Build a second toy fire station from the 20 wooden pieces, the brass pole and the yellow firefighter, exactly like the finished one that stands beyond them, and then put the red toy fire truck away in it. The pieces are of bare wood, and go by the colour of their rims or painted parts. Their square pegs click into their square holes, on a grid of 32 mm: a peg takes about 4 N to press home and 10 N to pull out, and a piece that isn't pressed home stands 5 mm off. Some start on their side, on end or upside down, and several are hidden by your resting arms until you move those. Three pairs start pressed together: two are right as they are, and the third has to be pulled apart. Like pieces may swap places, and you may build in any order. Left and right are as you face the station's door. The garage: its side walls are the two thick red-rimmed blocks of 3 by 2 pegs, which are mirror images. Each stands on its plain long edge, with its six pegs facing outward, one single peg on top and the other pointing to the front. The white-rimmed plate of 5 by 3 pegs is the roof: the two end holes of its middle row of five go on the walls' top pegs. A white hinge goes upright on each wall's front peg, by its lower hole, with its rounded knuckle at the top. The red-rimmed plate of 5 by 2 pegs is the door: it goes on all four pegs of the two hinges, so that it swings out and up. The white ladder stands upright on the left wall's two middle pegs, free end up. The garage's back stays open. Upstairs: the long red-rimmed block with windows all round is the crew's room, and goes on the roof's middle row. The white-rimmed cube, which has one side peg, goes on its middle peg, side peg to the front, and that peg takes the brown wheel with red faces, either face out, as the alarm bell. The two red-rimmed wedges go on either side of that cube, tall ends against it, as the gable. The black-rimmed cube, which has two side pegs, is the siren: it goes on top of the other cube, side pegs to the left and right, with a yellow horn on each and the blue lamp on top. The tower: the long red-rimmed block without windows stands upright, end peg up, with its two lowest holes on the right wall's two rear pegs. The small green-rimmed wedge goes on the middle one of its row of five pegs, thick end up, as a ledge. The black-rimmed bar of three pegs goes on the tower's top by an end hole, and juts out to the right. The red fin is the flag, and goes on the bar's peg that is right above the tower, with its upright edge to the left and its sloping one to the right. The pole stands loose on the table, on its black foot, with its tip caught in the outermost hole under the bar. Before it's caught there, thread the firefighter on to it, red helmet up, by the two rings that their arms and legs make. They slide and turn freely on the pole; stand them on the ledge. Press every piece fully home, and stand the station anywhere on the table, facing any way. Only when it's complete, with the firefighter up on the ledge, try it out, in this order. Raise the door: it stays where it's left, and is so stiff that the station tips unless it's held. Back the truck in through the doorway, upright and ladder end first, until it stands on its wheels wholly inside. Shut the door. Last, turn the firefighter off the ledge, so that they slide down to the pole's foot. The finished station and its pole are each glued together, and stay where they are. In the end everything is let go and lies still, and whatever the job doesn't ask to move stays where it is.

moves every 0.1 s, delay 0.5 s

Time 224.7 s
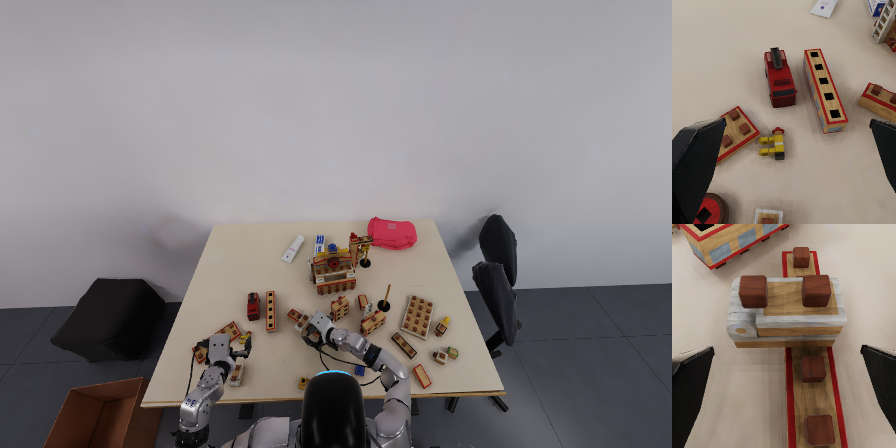C546 R479738350427552545553501585082e547711304 L427706328498545589600500503082e425703253

hold
hold
hold
hold
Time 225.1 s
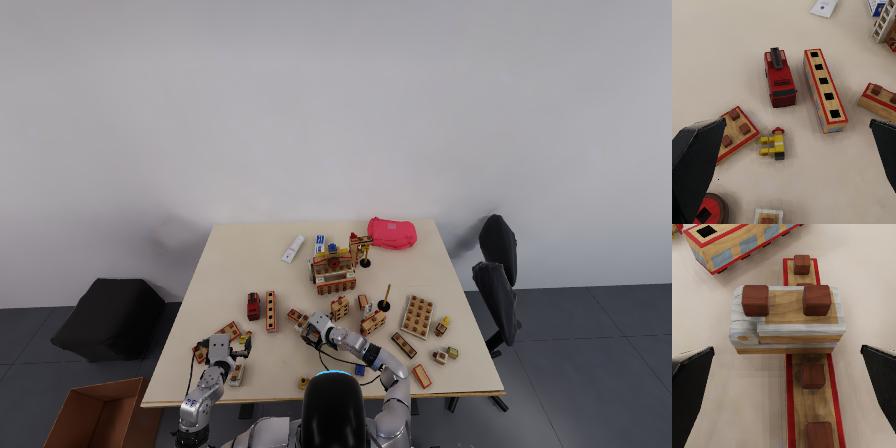C546 R479737350427551545552500585082e546711305 L427706328498545589600500503082e425703253

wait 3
R494504504
R488507507
R486510510
R489511510
R491510508
R492509506
R494507504500500500500
R496506504
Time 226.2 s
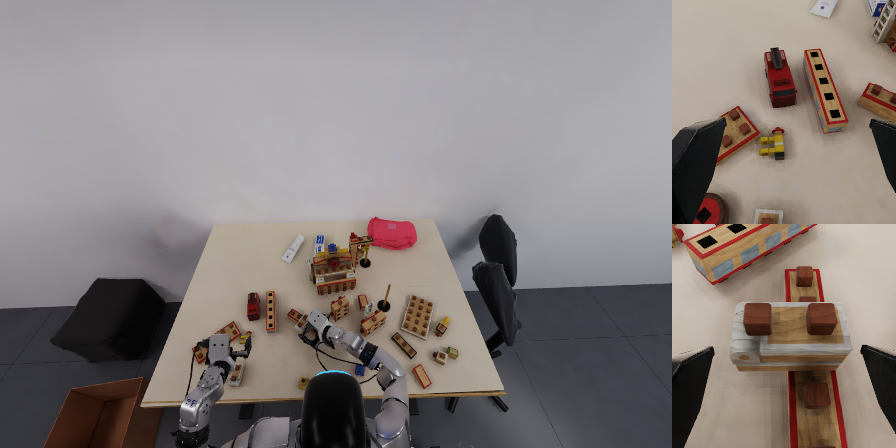C546 R475737352426550545552500585082e544711305 L427706328498545589600500503082e425703253

R498504502
R499502501
R499501499500499500460
R499502499500499500460
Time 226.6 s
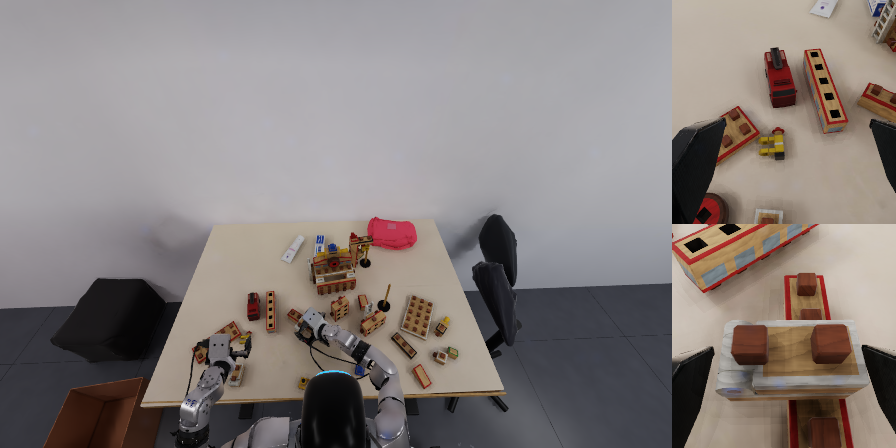C546 R472740354426550545553500585082e539711306 L427706328498545589600500503082e425703253

R499502499500499500460
R500502499501500499460
R500502499500500499460
R499502498500500499460
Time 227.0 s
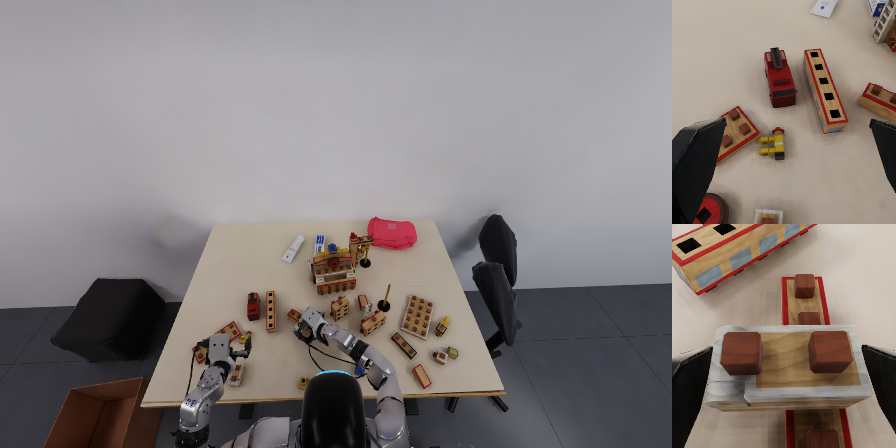C546 R471740355426550546553500585075e537711306 L427706328498545589600500503082e425703253

R500499498
R500496498
R499491498
R499486500
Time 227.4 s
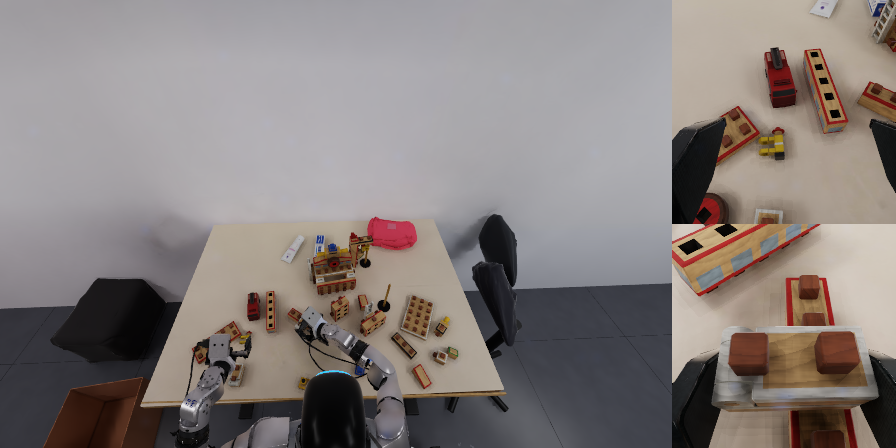C546 R471740355426550545552500585063e537711306 L427706328498545589600500503082e425703253

R499482500
R499481499
R499487498
R499493498
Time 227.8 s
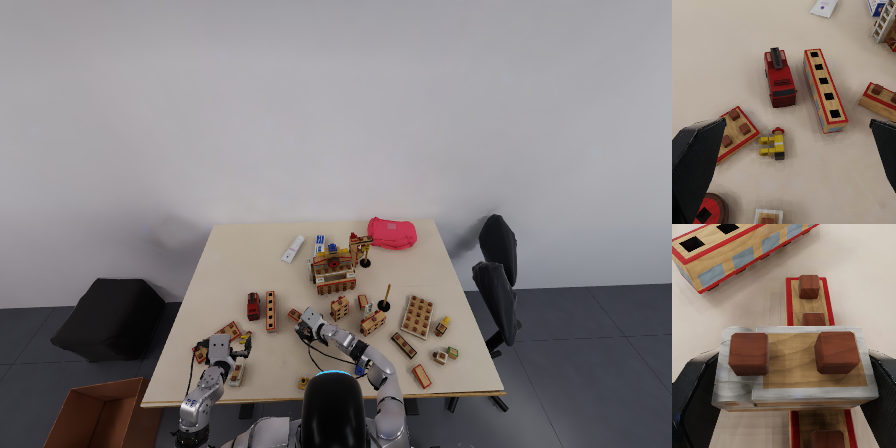C546 R471740355427551546552499585063e538711306 L427706328498545589600500503082e425703253

R499498499
hold
hold
R499498500
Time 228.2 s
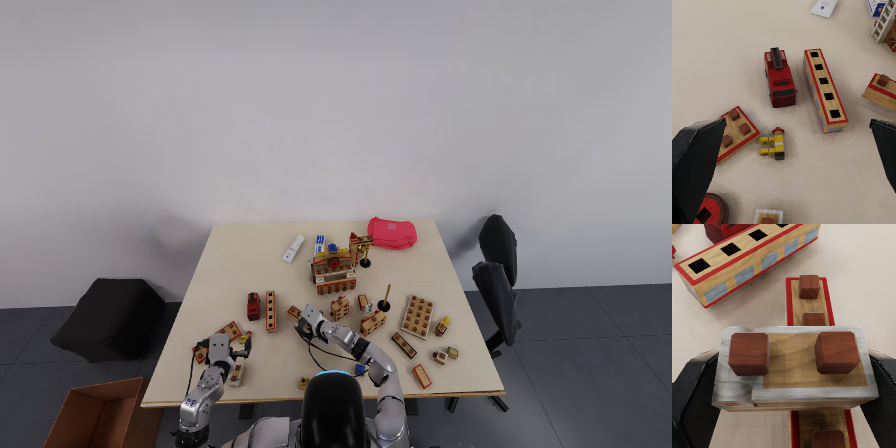C546 R471735355427551546552499585063e538709307 L427706328498545589600500503082e425703253

hold
hold
hold
hold
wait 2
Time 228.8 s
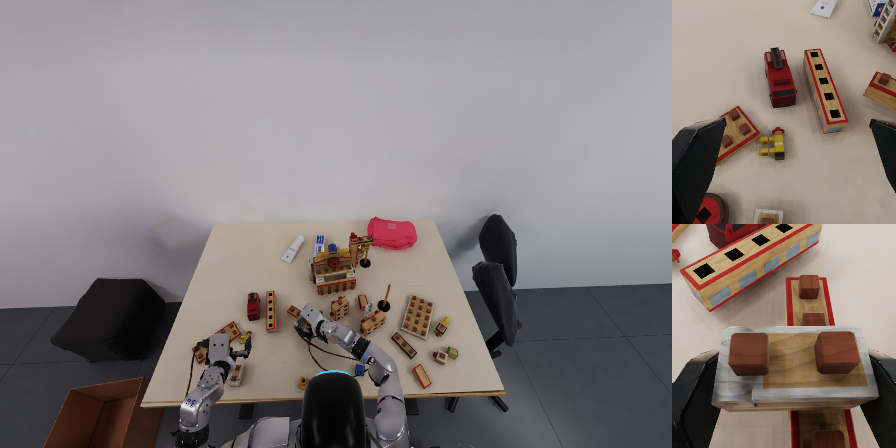C546 R471734355427551545552499585063e538708308 L427706328498545589600500503082e425703253

hold
R501485499500500501490 L502497503504501503500
R503470499499499502490 L504494506507503506500
R503464497 L505492507509504507500
R506465494496497504490 L507493507510504508500
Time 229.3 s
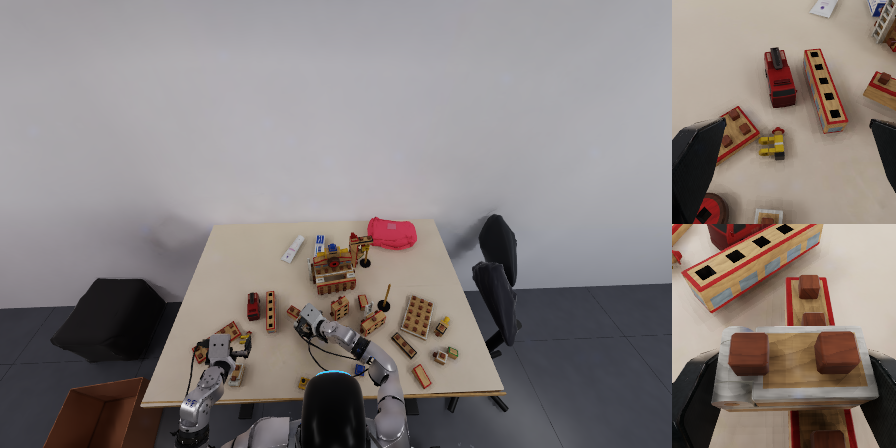C546 R471734355427551545552500585063e538708308 L427706328498545589600500503082e425703253

R510465492493497506490 L508494507511504509500
R514463492492497507490 L510494507512504509500
R507474492494497505490 L507495505508503507500
R514479490492496508490 L510495506510504508492
R521478487490494512490 L513495507513505510492
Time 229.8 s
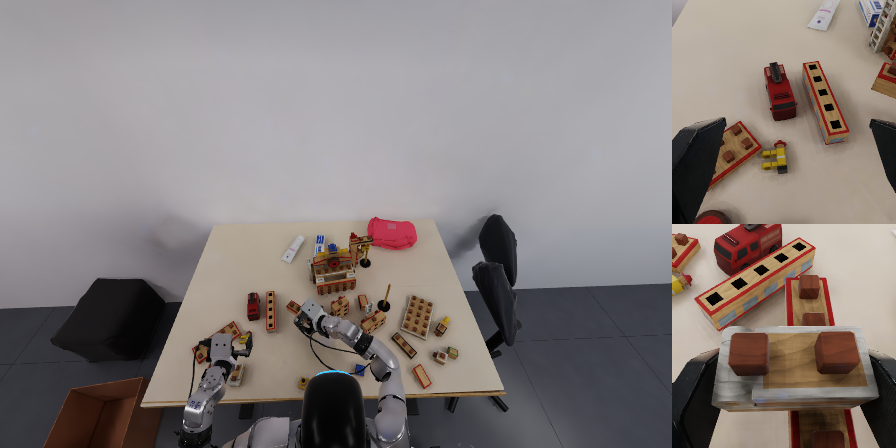C546 R472724355425549545552501585063e540704310 L428704330498538592600506500082e426705253

R520481489491495511490 L512495506512505509495
R520483486491494513490 L514496506512506510495
R524484484489494516490 L517496506514506512500
R522488489492497513490 L515498505511505509500
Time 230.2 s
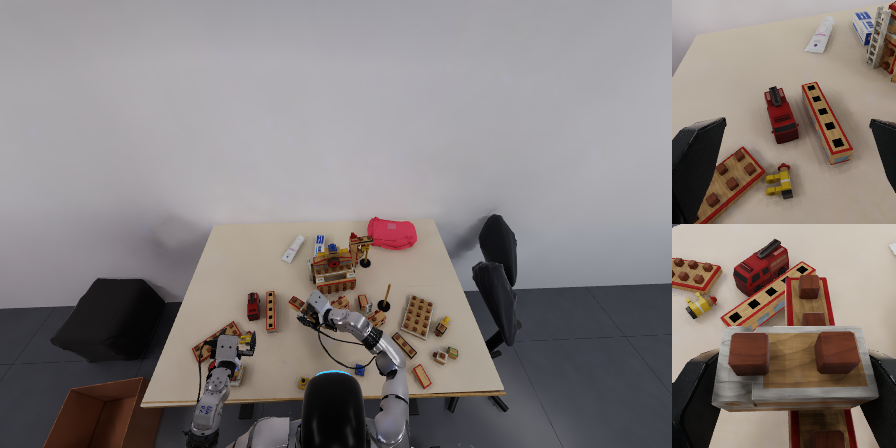C546 R476713353421547539549511586063e544699310 L430702332499527596599515497081e428709252

R521485487493496514490 L516497505512505510500e505503494
R525483484494495516490 L518498505513506510500e505503495
R526486489494497514490 L515499504512505509500
R524484486496497516490 L516498504512505509492
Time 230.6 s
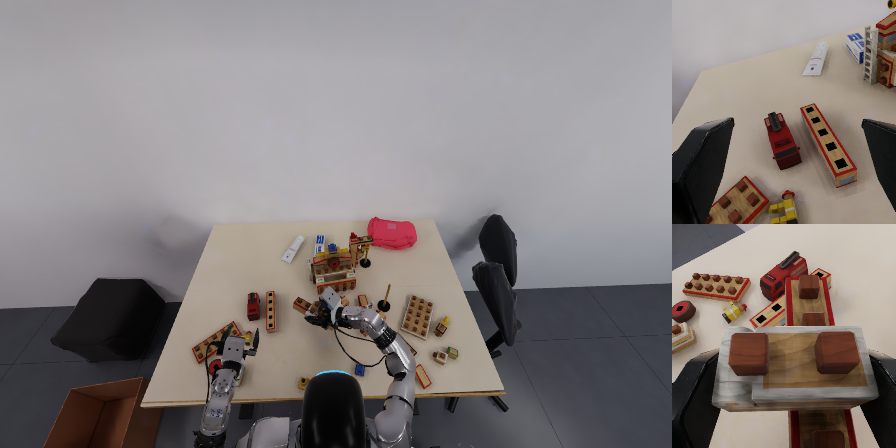C546 R484707350413539530543527587063e551699308 L434701334502513599597525495072e430713251

R528483486496497518490 L518499503513506510492
R528485488497499516490 L516500503511506509495
R527492487499498516490 L518500503512506509495
R531502486500499517490 L520500503513506510500
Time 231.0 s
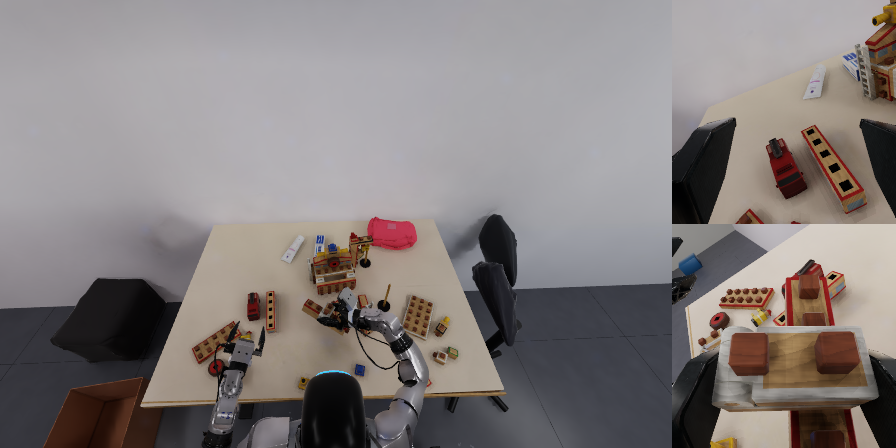C546 R494703346407528524534541584063e560701303 L439700336507500600593537494071e433715249

R528506490500500514490 L518500502512506508500
R518513494502500509490 L519501502514507510495
R510522497502500505490 L522501503516507511500
R507521500 L525502503518508513494
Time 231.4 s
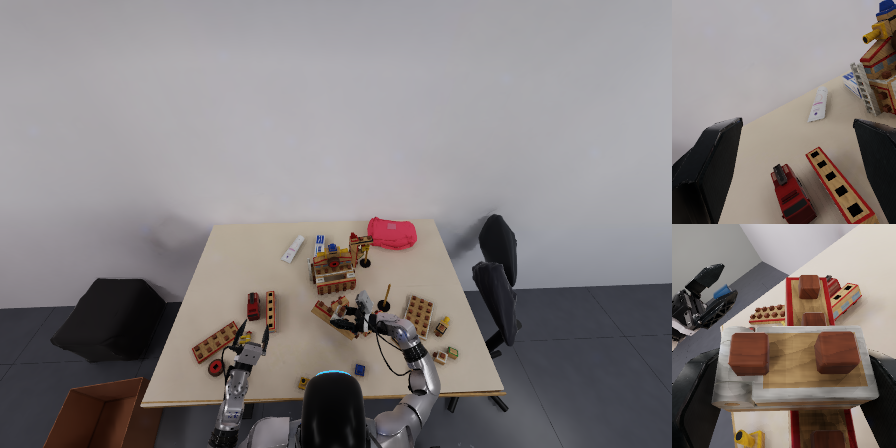C546 R503699342403511522524551583063e566704297 L443700337512487598588548495062e435717249

R503512499 L526502502518509514500
R502505499 L526503502518509514494
R501505499 L527504502518509513495
R501504499 L527505501517509513500
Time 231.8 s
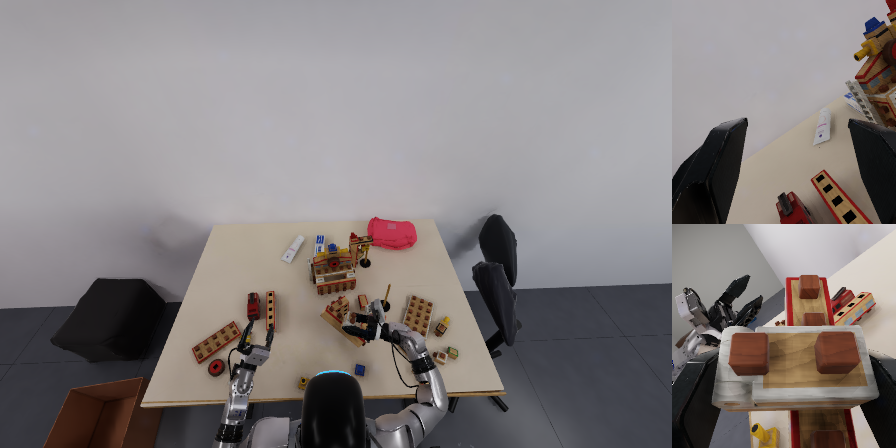C546 R510701339402497521515555582063e570708289 L447700338519477595582557497058e436720251

R501504499 L527505500517509513500
R501504498 L526505500518509513500
R501504498 L526505500518509513500
R501504499 L527506500517509513500
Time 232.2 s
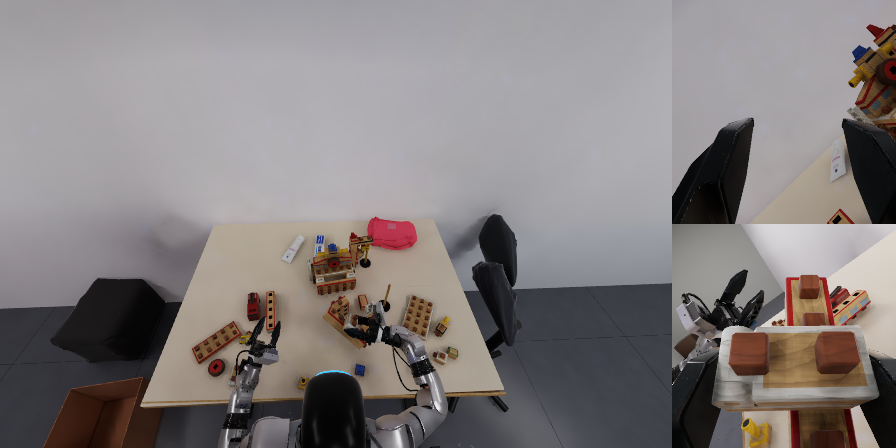C546 R512705339403494522515554583063e570710288 L455701340533460585570571506049e439724258

R500503499 L527507500517509513500
R500503499 L527507500517509513500
R500503499 L526508499517510513500
R501503499 L526508499517510513500
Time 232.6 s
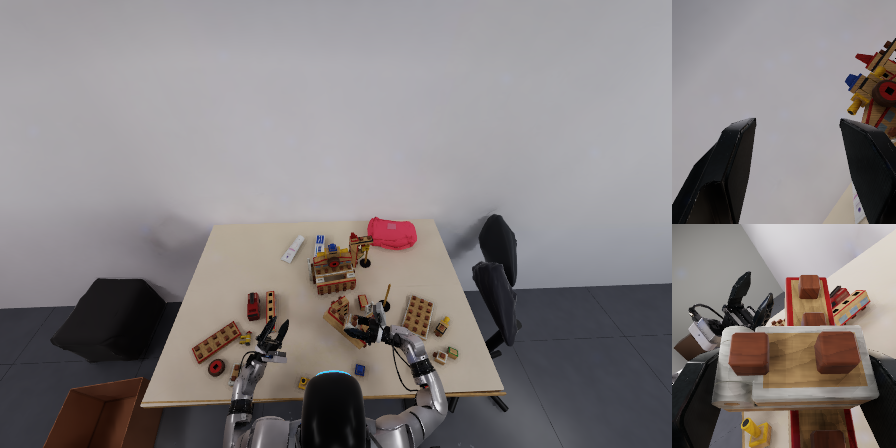C546 R512705339403494522515554583063e570710288 L462702341547450573558580517048e440725266

R501503499 L527509499517510514500
R501503499 L526508498517509514500
R501503499 L526508498517509514500
R500503499 L526508498518508514500
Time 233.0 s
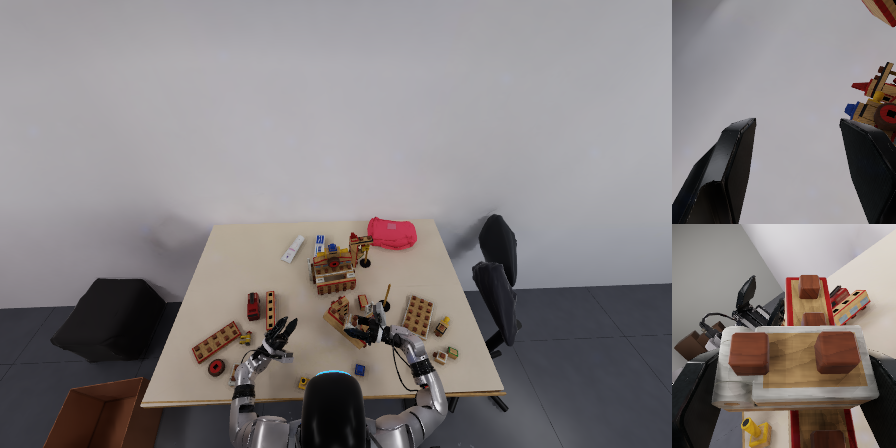C546 R512705339403494522515554583063e570710288 L469704342560446559547583528048e441725274

R500503499 L527508498518509514500
R501502499 L527508497519509514500
L527509496519509514500
L528508495519509514500
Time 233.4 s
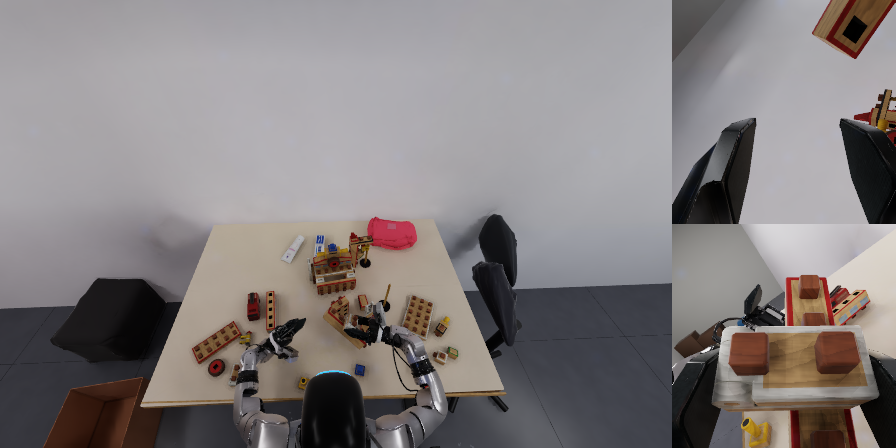C546 R512706339403494522515554583063e570710288 L477707342575447540536583542048e442722284

L530508494519509514500e504488516
L533508493519509513500e504488515
L532508492518509512500
L524503494512507507500
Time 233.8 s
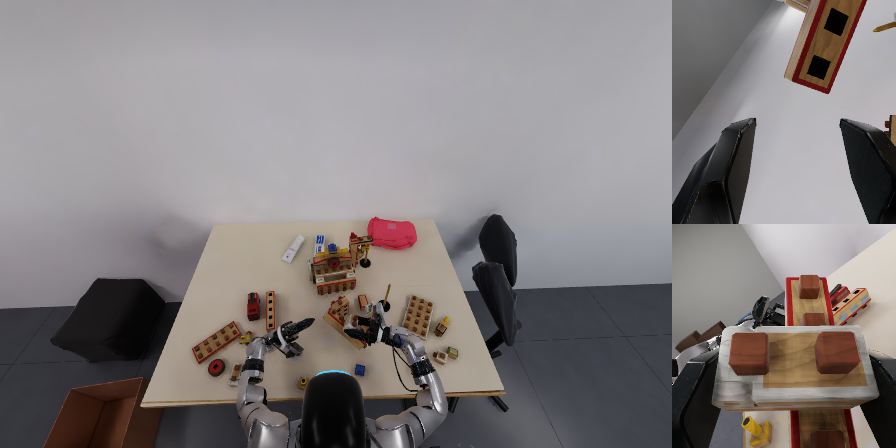C546 R512706339402495521515554582063e570710287 L484710343585453525528579555048e444720290

L522502493510506506500
L521501493509505505500
L522499493510505505500
L519497495509505504500e501490508
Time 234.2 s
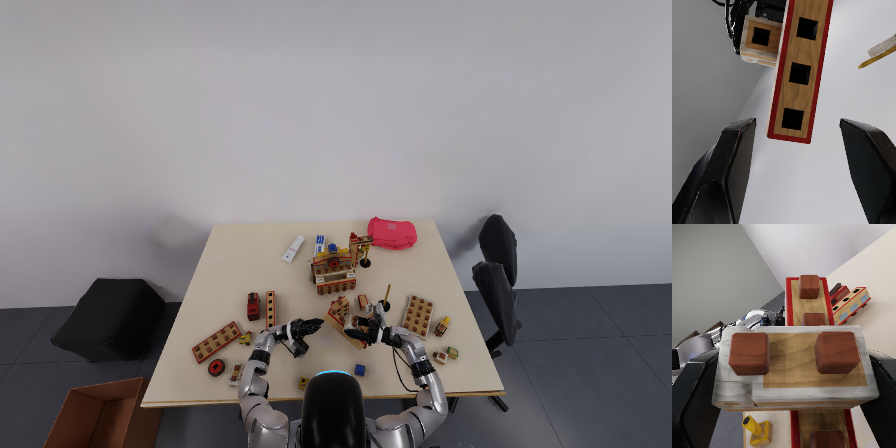C546 R512706339402495522515555582063e570710287 L494714341594468507518569570048e445716296

L516496495508505503500e499489509
L514495495506504501500
L513497495504503500500
L513495496505503500500
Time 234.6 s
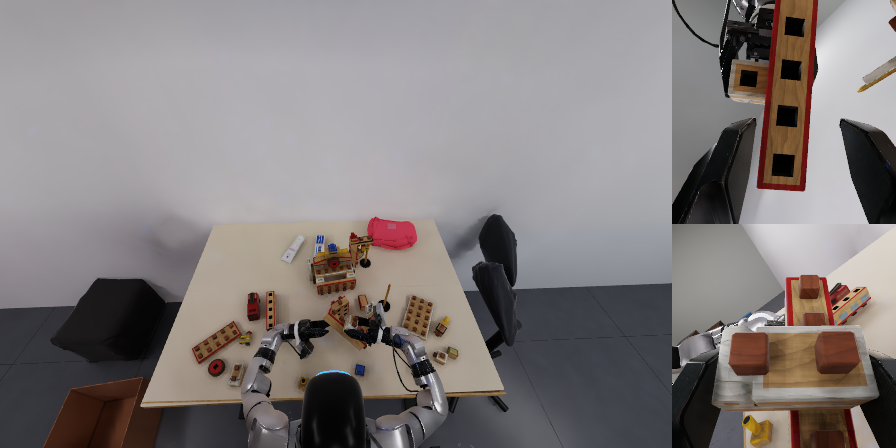C546 R512706339402495521515555582063e570710287 L499717340597475501516564575048e447715297

L514494496505503500500
L513494496504503500500e500490507
L509494497503503500500e499490507
L506492498502502498500
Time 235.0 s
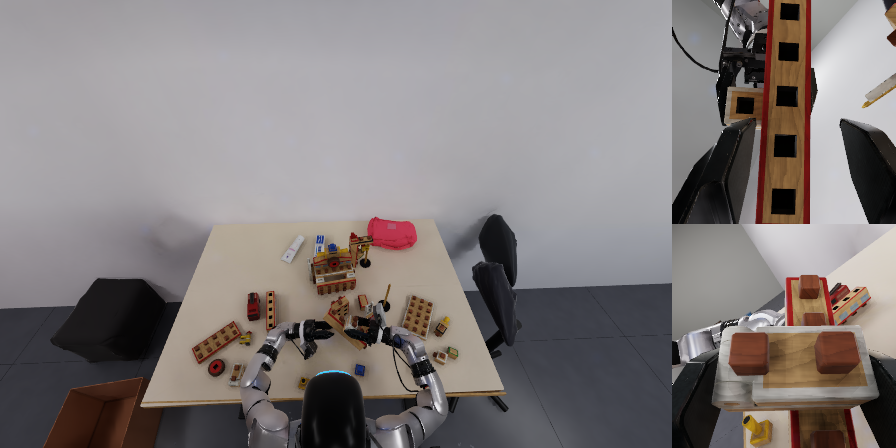C546 R512706339402495521515555582063e570710287 L504718338598482495515559579048e447713299

L506494498
L505493499
L505493499
L505493498
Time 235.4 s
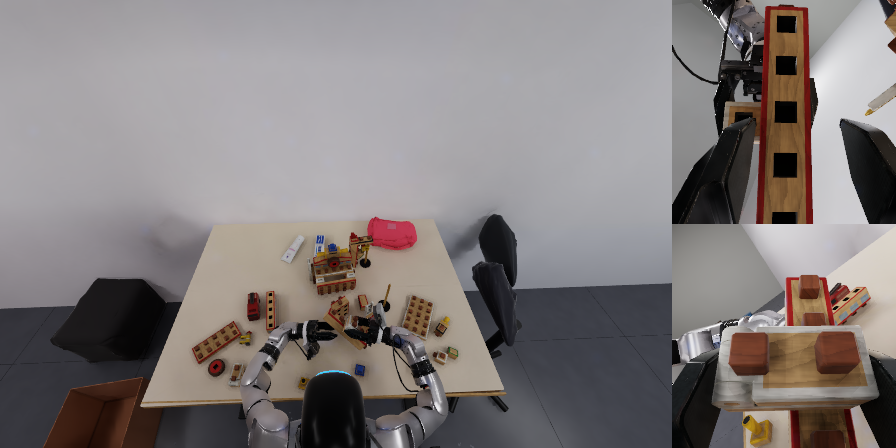C546 R512706339402495522515555582063e570710287 L506719338599484493515557581048e447713300

L505493498
L505493498
L504493499
L504493499
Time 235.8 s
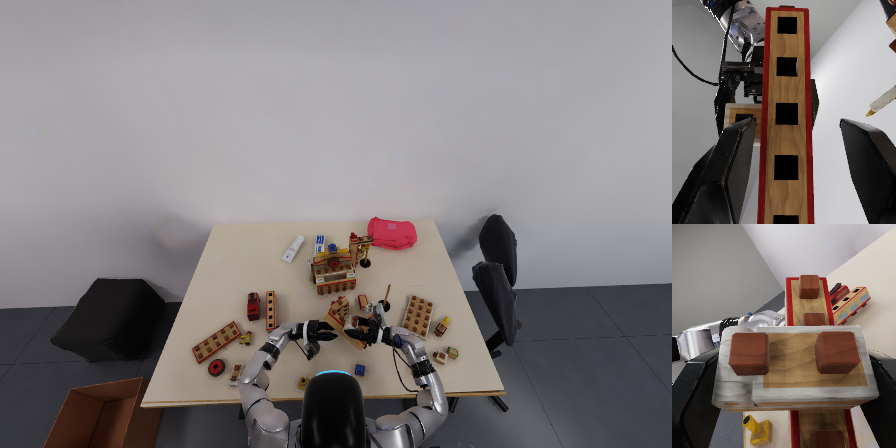C546 R512706339402495522515555582063e570710287 L506719338598484493515557581048e446711300

L504493499
L504493499
L504493499
L504494499
L503495499
L502497499
L502498499
L501498500
